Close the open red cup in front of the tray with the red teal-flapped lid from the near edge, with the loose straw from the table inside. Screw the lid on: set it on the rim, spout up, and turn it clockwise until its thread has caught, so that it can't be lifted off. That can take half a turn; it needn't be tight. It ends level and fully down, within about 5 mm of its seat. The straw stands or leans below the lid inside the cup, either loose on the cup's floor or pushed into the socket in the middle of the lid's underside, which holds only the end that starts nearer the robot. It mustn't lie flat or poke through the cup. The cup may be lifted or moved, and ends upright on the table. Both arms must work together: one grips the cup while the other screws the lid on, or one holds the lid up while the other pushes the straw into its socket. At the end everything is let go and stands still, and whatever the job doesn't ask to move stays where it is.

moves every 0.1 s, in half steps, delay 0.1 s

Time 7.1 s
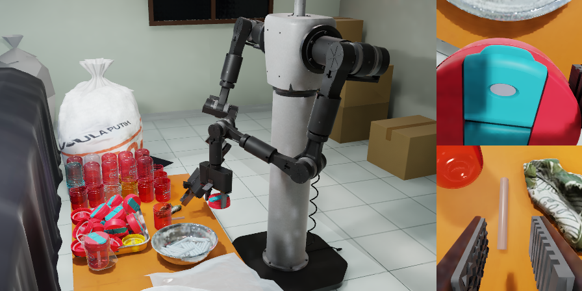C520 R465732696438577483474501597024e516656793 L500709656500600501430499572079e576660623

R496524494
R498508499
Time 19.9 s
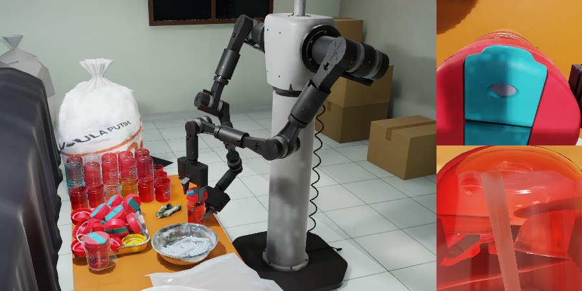C520 R478739682440550438572500431071e502651794 L476715681500600501430499571079e551645638

L498526493
L501520498
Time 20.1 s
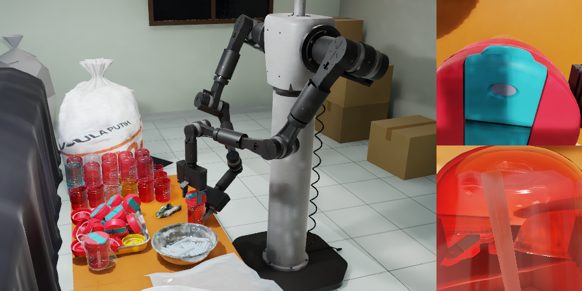C520 R478739682440550438572500431071e502651794 L476718680500600501430500571079e550645637

L500510500
hold
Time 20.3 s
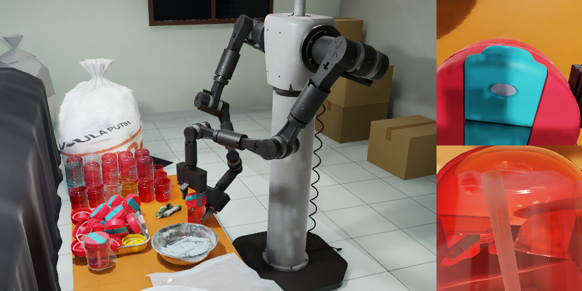C520 R478739682440550438572500431071e502651794 L476720680500600501430500571079e550645637

hold
hold
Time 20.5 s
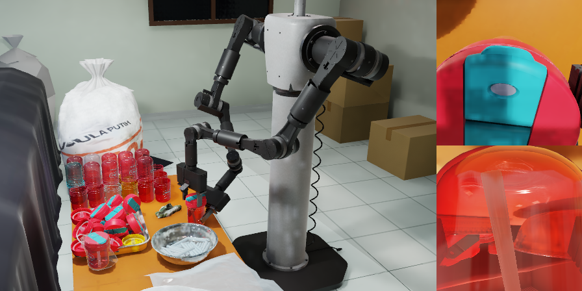C520 R478739682440550438572500431071e502651794 L476720680500600501430500571079e550645637

L500502500
L500508500
L500510500
L500510500
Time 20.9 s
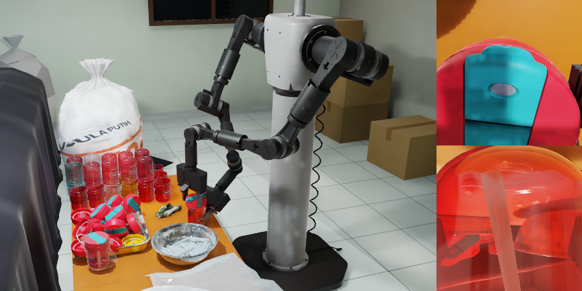C520 R478739682440550438572500431071e502651794 L476721680500600501430500571079e550645637

L500508500
L500506500
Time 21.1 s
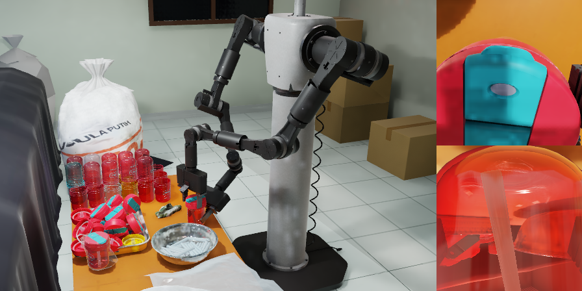C520 R478739682440550438572499430071e502651794 L476721680500600501430500571079e550644637

L499504502500502500490
L499504502500506500490
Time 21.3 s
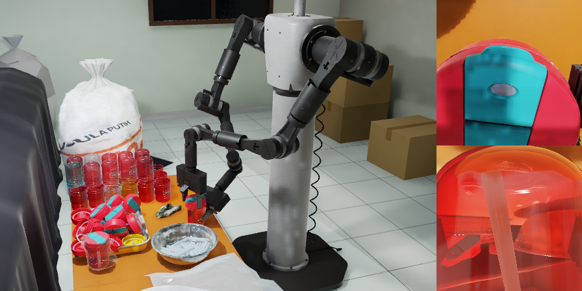C520 R478739682440550438572499430071e502651794 L475721680500600500430500572079e550644637

L499502502500516500490
L497500503500524500490
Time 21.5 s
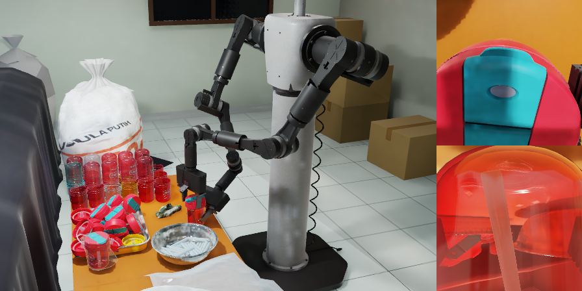C520 R478739682440550438572499430071e502651794 L475721680500600500434500575079e550644637

L497502503500532500490
L497500503500538500490
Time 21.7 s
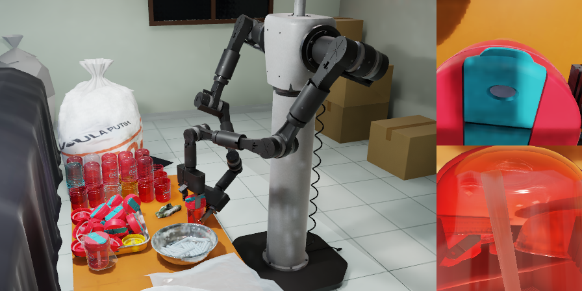C520 R478739682440550438572499430071e502651794 L475721681500600501443500582079e549643636

L496500505500538500490
L496500505500538500490
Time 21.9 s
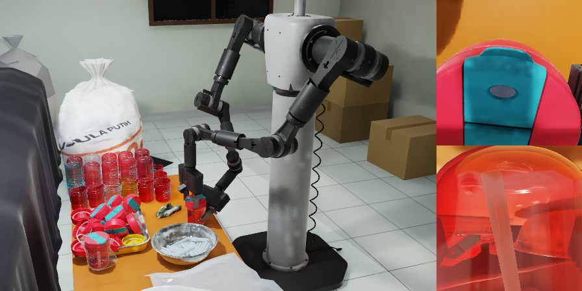C520 R478739682440550438572499430071e502651794 L474722681500600501456499590079e547642635

L498500506500540500490
L498500506500538500490e499500508
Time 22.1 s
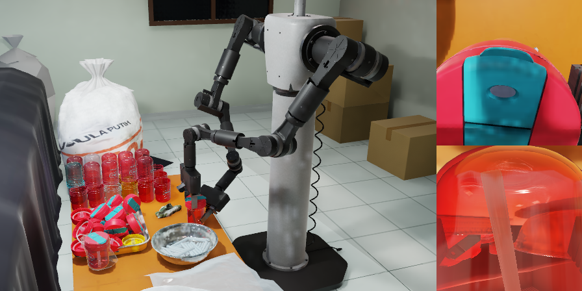C520 R478739682440550438572499430071e502651794 L474722682500600501470499596079e547641635

L498500506499538502490e502502511
L501502509500538500490
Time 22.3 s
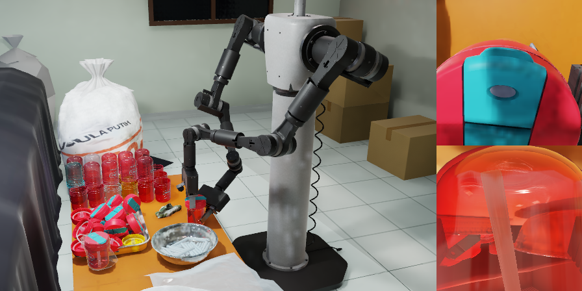C520 R478739682440550438572500430071e502651794 L474722683500600501485499599079e546641636

L500502506500538500490
L499500504500538500490
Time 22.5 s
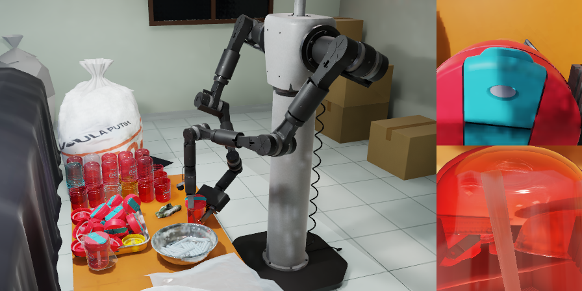C520 R478739682440550438572499430071e502651794 L474722683500600501499499600079e546641635

L501500504500538500490e504502512
L501500504498538499490e506504517
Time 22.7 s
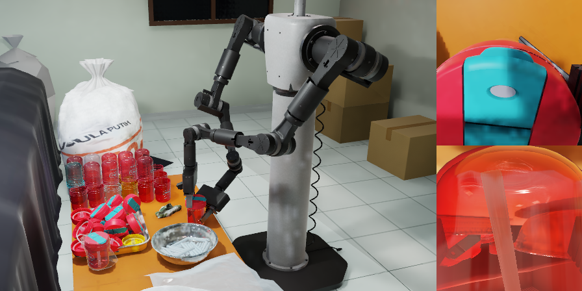C520 R478739682440550438572499431071e502651794 L474721684500600501515499599079e546641636

L505502510501538498490
L503500510500538500490
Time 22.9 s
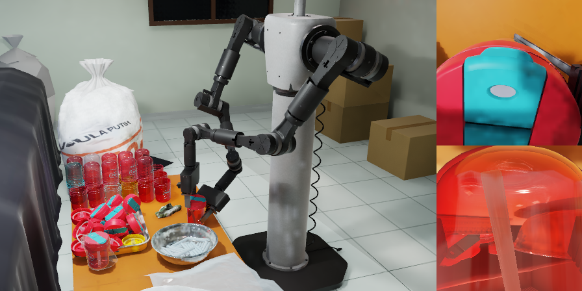C520 R478739682440550438572500431071e502651794 L474722685500600501529499596079e546641637

L502502505500538500490
L502504505500538500490e507506509
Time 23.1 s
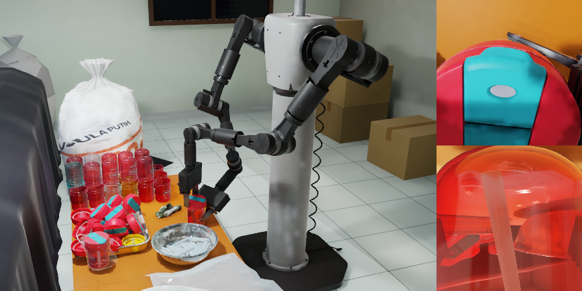C520 R478739682440550438572500431071e502651794 L475722685500600501543499590079e545640637

L502502505500538500490e512508515
L507502509500538500490
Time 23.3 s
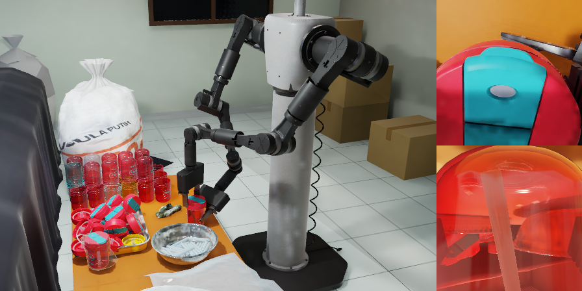C520 R478738681440550437572500431071e502651794 L475722686500600500559500581079e546641638

L505502508500538500490
L504504506500538500490
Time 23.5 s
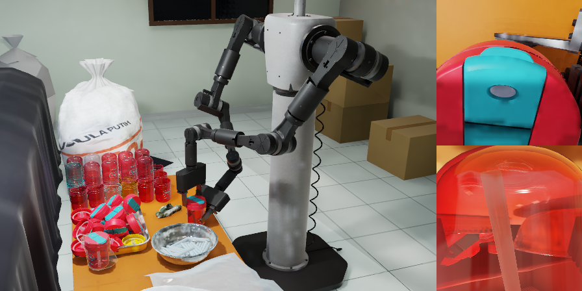C520 R478739682440550438572499431071e502651794 L476723686500600500567500574079e546641637

L503504503500538500490e510508508
L506504502500538500490e513510511
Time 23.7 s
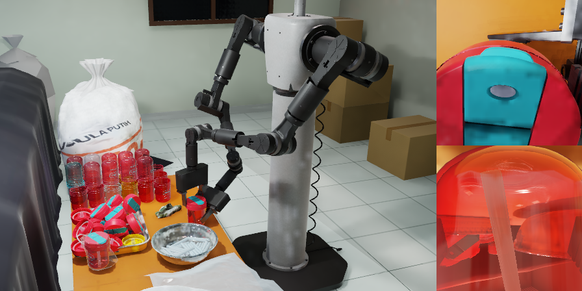C520 R478739681440550438572499431071e502651794 L476723687500600500578500563079e546641638

L506502507503520499490
hold
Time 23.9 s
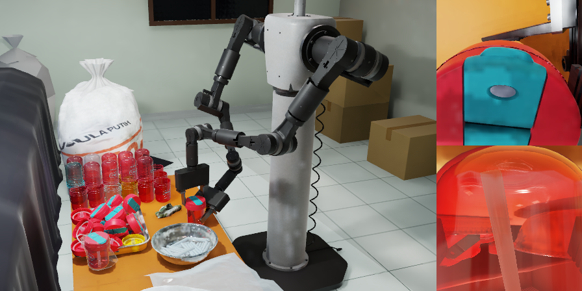C520 R478739682440550438572499431071e502651794 L476723687500600501583500556079e547642639

hold
L500502500
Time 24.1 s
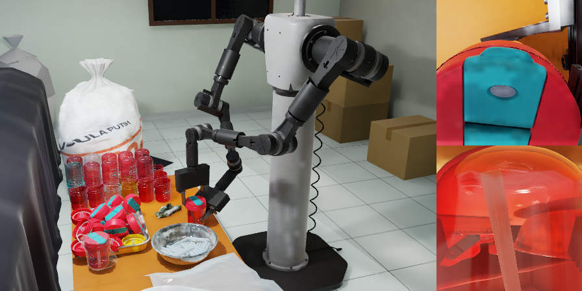C520 R478739682440550438572500431071e502651794 L476723687500600501583499556079e547642638

L500500500
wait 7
L500496500
L500492500
L500492500499510502490
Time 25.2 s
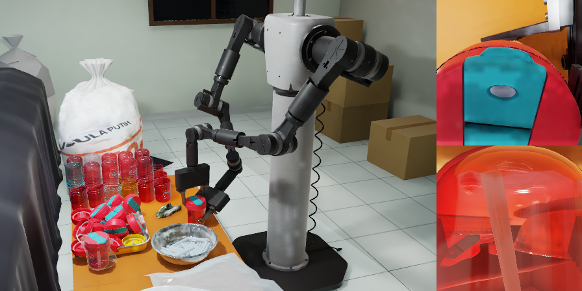C520 R478738681440550437572499431071e502651794 L476723687501600501583499556079e547642638

L502494501499520502490e507506509
L500500500500500500490
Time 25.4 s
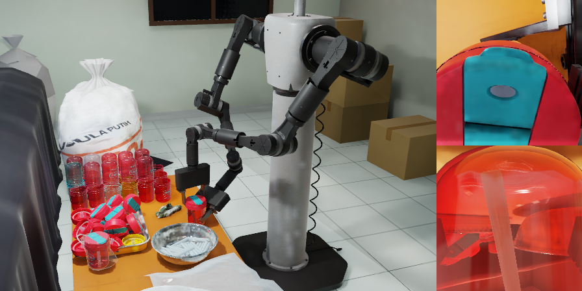C520 R478738681440550437572499431071e502651794 L477722687500600500587500549079e548642638

L500500500500500500490
L500498500500508500490
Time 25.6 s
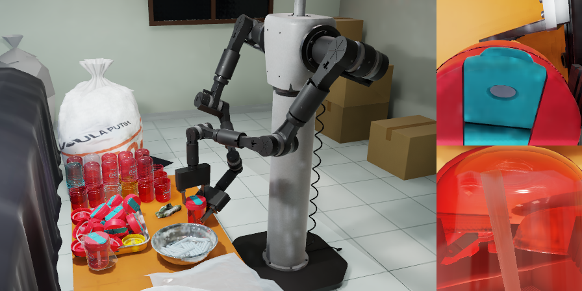C520 R478738681440550437572499431071e502651794 L477722687500600500586500551079e548643639

hold
hold
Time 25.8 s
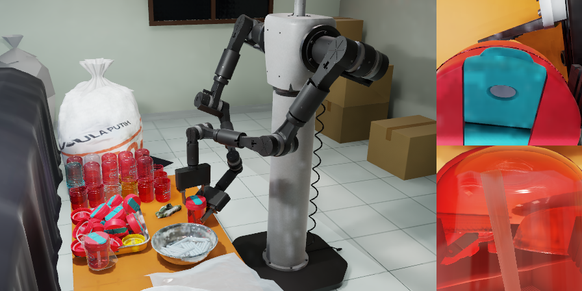C520 R478738681440550437572499431071e502651794 L477722687500600500587500549079e548643639

hold
L500498500
L500496500
L500496500
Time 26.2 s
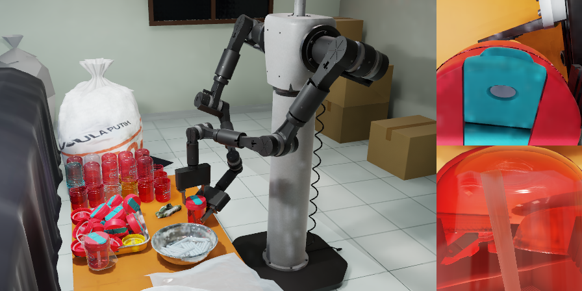C520 R478738681440550437572499431071e502651794 L477722686500600501587500549079e548643639

L500496500
hold
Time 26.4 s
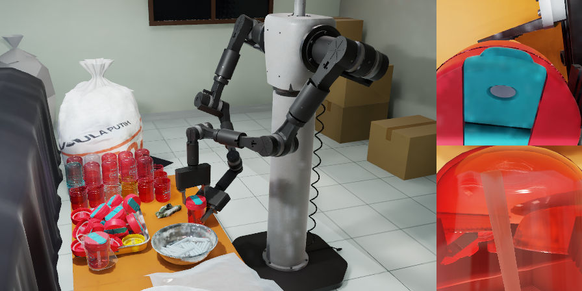C520 R478738680440550437572499431071e502651794 L477722686500600501587499549079e548643639

Le505504508
Le505504508
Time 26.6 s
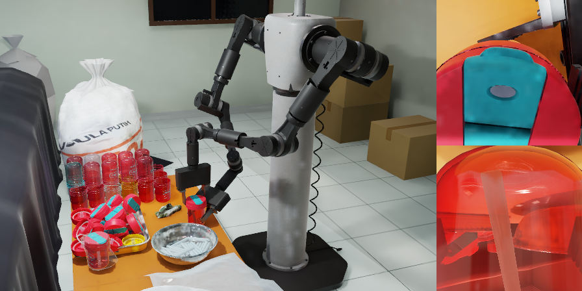C520 R478737680440550437572499431071e502651794 L477722686500600500587500549079e549643639

hold
hold
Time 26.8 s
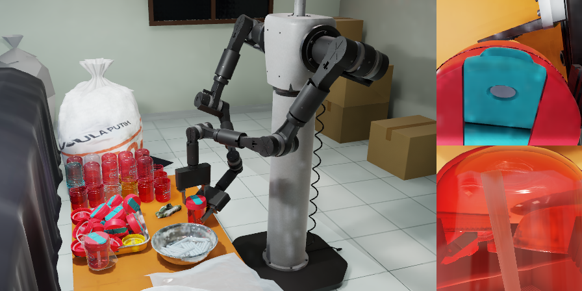C520 R478738680440550437572499431071e502651794 L477722686500600500587499549079e549643640

hold
L498504499500500500514
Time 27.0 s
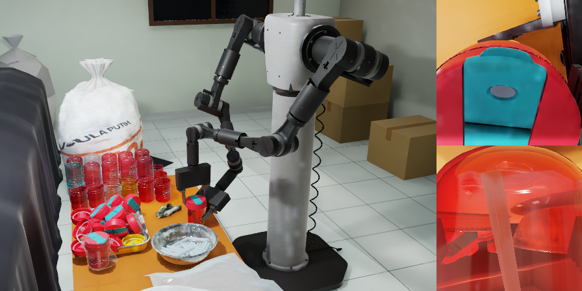C520 R478738680440550437572499431071e502651794 L477722686500600500587499549079e549643640

L499510502
L497504508
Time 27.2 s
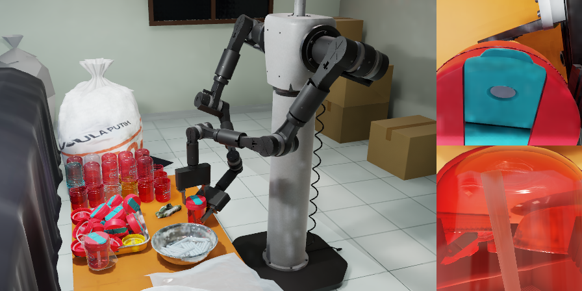C520 R478738681440550437572499431071e502651794 L477722687500600501587500549082e549643640

L493498512
R500500500500500500504 L490474516
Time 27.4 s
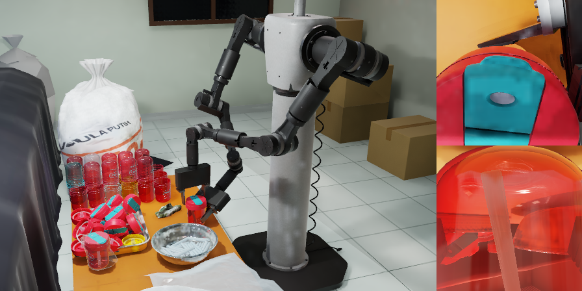C520 R478738681440550437572499431071e502651794 L476722688500600501587500549082e548642641

L490454516
R500500500500500500514 L499430496
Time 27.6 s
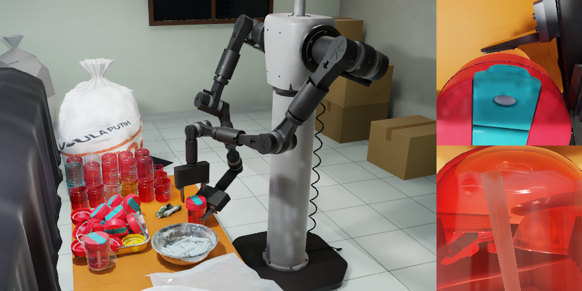C520 R478738681440550437572499431071e502651794 L475717689500600500587500549082e547641642

R500500500500500500509 L509414476
R519492518 L508434473
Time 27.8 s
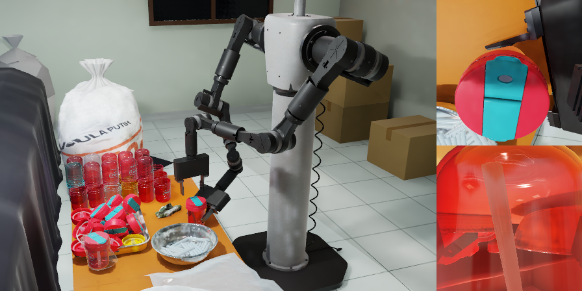C520 R478738681440550437572499431080e502651794 L476708688500600500587499549082e547641640

R536484536 L506456479
R550472555 L504478489
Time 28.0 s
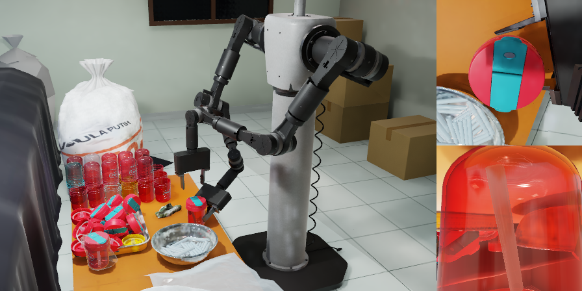C520 R482736684440550437572499431080e502651798 L477703686500600501587500549082e547642638

R558458564 L501496496
R548462554
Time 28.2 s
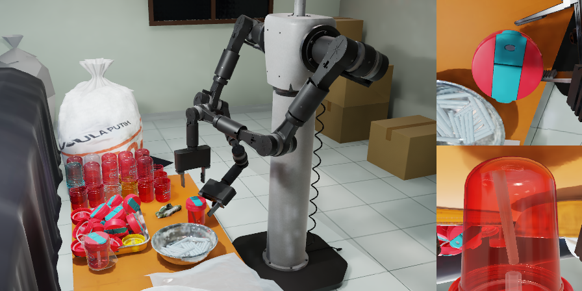C520 R487731690440550437572499430080e501652804 L477702685500600501587500549082e547642637

R535470538
R517484519
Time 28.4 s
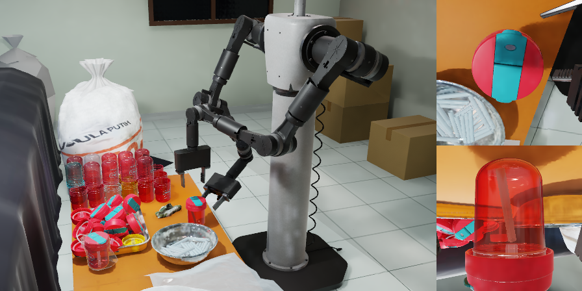C520 R491728694440550437572499431080e500652808 L477702685500600501587500549082e547642637

R506496507
hold
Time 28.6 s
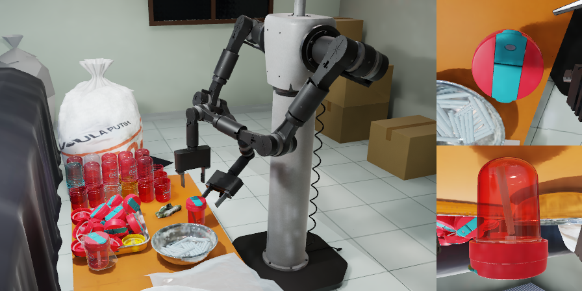C520 R492727695440550437572499431080e500652809 L477702685500600501587500549082e547642637

hold
hold
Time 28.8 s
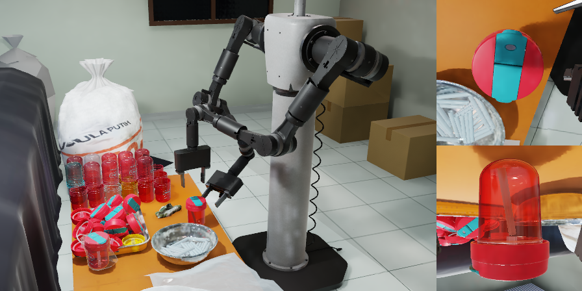C520 R492727695440550437572499431080e500652809 L477702685500600501587500549082e547642637

hold
hold
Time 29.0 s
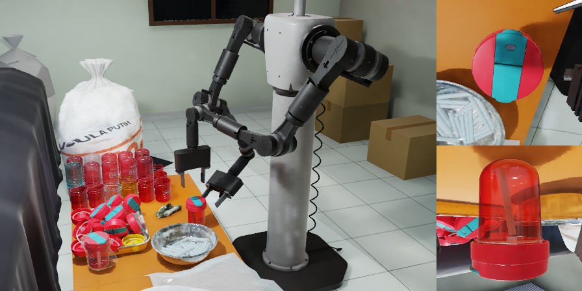C520 R492727695440550437572499431080e500652809 L477702685500600501587500549082e547642637

hold
hold
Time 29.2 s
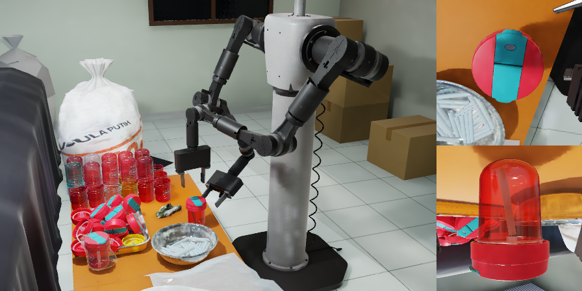C520 R492727695440550437572499431080e500652809 L477702685500600501587500549082e547642637

hold
hold
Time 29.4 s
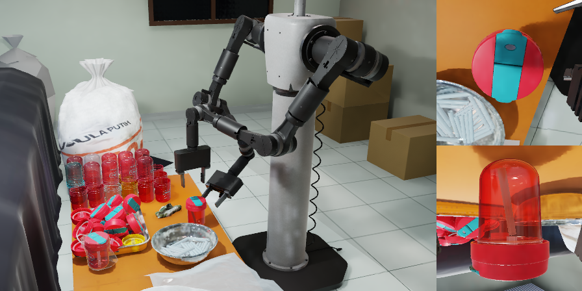C520 R492727695440550437572499431080e500652809 L477702685500600501587500549082e547642637

hold
hold
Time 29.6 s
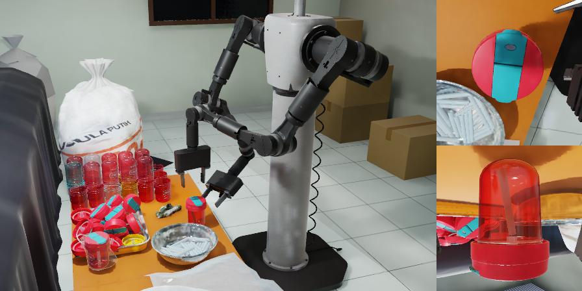C520 R492727695440550437572499431080e500652809 L477702685500600501587500549082e547642637

hold
hold
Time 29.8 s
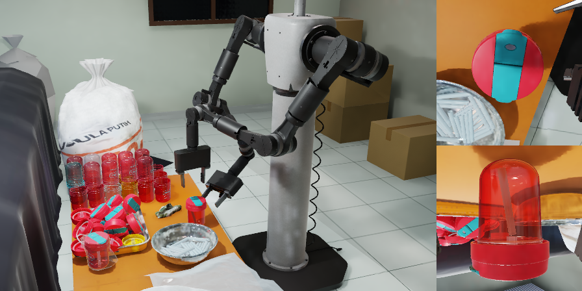C520 R492727695440550437572499431080e500652809 L477702685500600501587500549082e547642637

done
